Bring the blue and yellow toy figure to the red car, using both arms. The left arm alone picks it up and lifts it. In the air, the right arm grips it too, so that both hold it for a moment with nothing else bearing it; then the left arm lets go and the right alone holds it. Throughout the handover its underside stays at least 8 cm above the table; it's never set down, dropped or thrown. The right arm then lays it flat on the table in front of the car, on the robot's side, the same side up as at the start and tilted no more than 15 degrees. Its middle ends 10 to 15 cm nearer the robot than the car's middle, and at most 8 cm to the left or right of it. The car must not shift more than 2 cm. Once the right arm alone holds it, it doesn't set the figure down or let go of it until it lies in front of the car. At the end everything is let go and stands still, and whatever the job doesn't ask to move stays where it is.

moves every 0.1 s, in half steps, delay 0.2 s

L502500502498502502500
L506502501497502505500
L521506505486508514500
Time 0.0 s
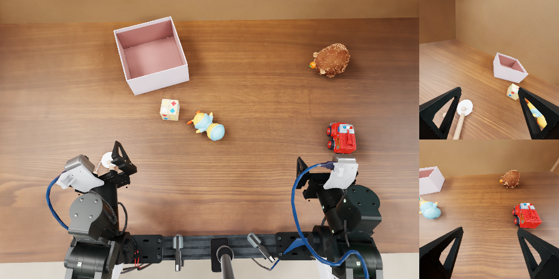C573 R567667287497546589600505501093 L434655290477523595590467530092

L534510509476514526500
L544506514468520541500
L551490517467526551500
L556484520468530557500
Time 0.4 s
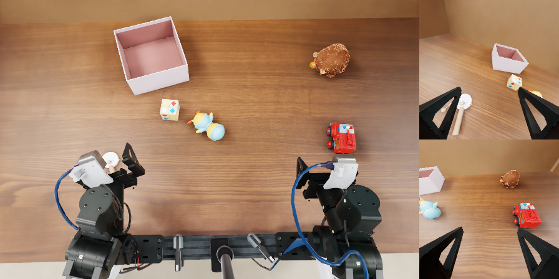C573 R567667287497546589600505501093 L441662291485536592595481524092

L558486524467534562500
L562488525467540566500
L567492527465546566500
L573492530466552568500
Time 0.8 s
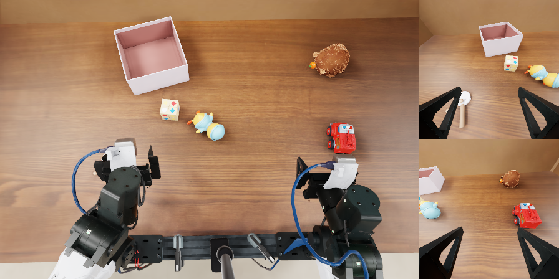C573 R567667287497546589600505501093 L453665293491555583599515502092

L577492531466558568500
L582492532467564566500
L584492534467568564500
L590496535467572562500
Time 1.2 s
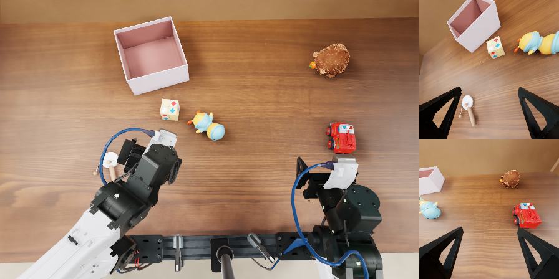C573 R567667287497546589600505501093 L466670297489574567579547460092

L594500533465576562500
L595504530464578560500
L596504532464580558500
L594504533464580554500
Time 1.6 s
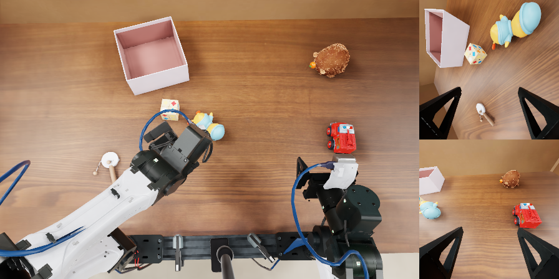C573 R567667287497546589600505501093 L480673300484584552538554425092

L592506531463580552500
L592506531465580550500
L591510529465580548500
L587510528464578546500
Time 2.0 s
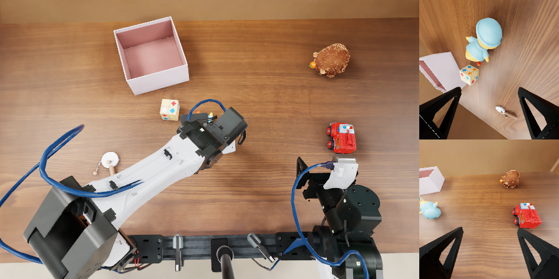C573 R567667287497546589600505501093 L491675304477588541496541409092

L583510526464576544500
L572508524469566537500
L566508521474558530500
L551504517481546523500
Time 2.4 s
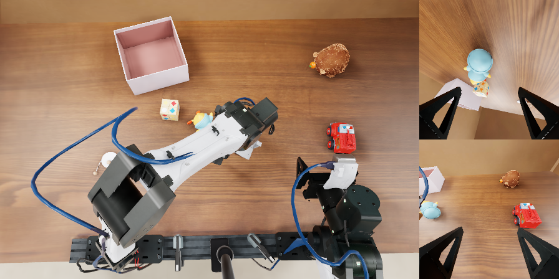C573 R567667287497546589600505501093 L503678307467589532455515412092

L541504514485536518500
L526500512492524511500
L520500511497516507500
L513496508499510504500
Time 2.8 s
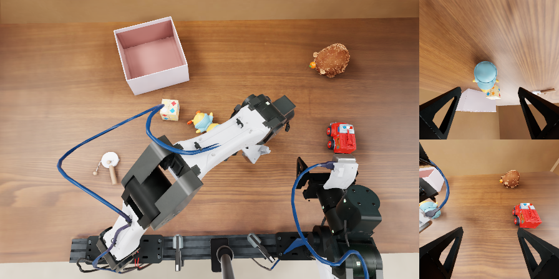C573 R567667287497546589600505501093 L508679308463588529439500421092

L511496506500508502500
L511498506502506502500
L511498506
L509498507
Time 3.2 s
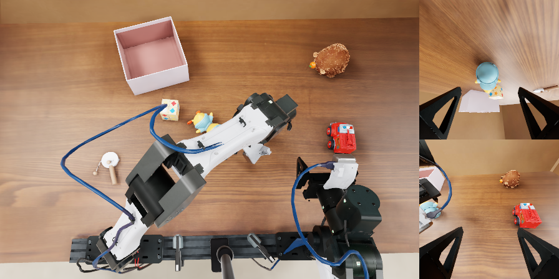C573 R567667287497546589600505501093 L509679308463588529436499423092

L505498505
L501498504
hold
hold
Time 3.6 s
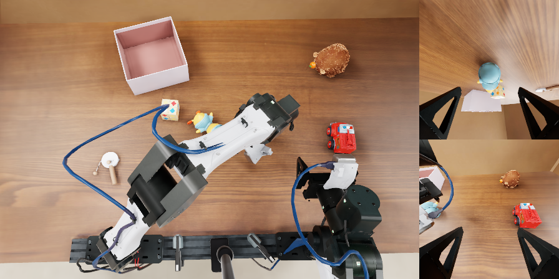C573 R567667287497546589600505501093 L510679309463588530435499424092

hold
L484514502498498500500
L466528505496496503500
L447542514496494503500
L433548522496494503500
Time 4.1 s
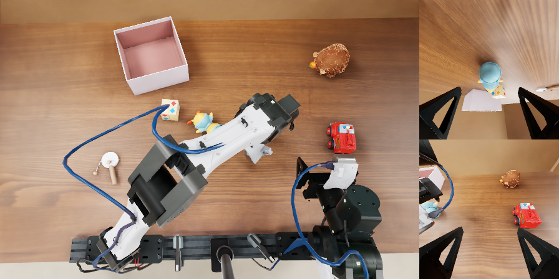C573 R567667287497546589600505501093 L510680309464588531435499424092

L433562524496496503500
L438572517493498505500
L451562507493500507500
L458554502493500507500
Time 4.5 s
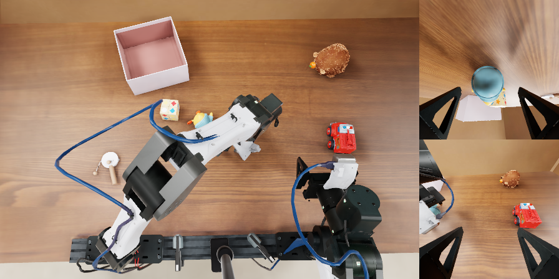C573 R567667287497546589600505501093 L502690314463588529437499423092

L465542497493500505500
L471528496495500505500
L499506494498504500500
L527490492502508498500
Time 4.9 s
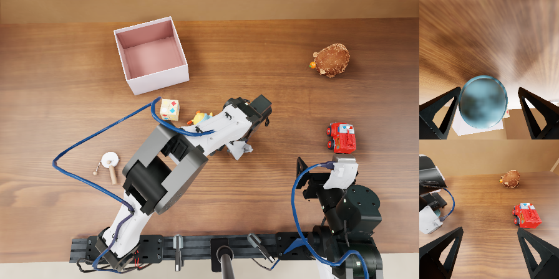C573 R567667287497546589600505501093 L499696315462588529436498423092

L523492493502506498500
L518492497
L506496499
hold
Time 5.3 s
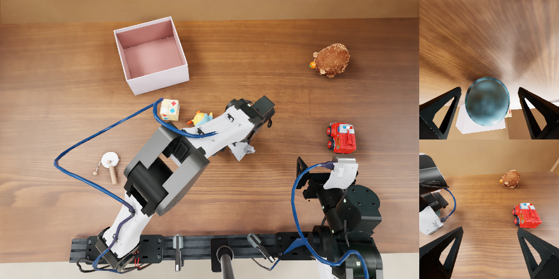C573 R567667287497546589600505501093 L502695314464588531434499425092

hold
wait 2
L500498500500500500460
L500500500500500500460
L500500500500500500461
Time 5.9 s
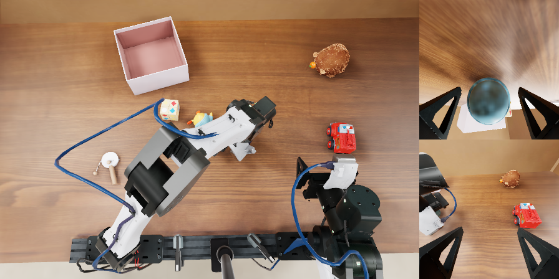C573 R567667287497546589600505501093 L503695315464588531434499425071

L498500500500500500478
L498500500500500500484
L498500500500500500484
L498500500500500500484
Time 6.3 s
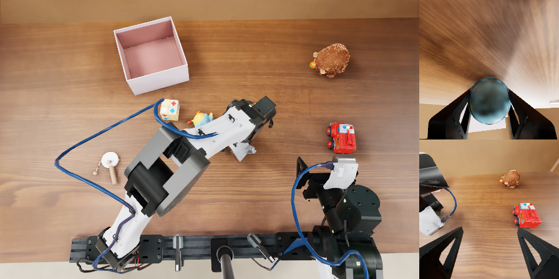C573 R567667287497546589600505501093 L503695315464588531434499425048

hold
L500492498500498498490
L499484496499496496490
L510462488504472483490
L524442482507448469490
L543430479513418450490
L555424474515396437490
L560424467512382433490
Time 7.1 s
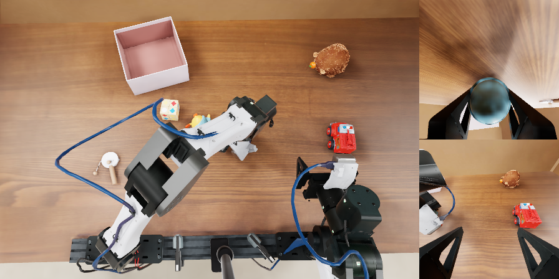C573 R567667287497546589600505501093 L503691312464590524448502415048

L561428463508372434490
R498498498498498498500 L561434459503366439490
R493494495496494499500 L562438456498364444490
R481482483489484494500 L562438456490362449490
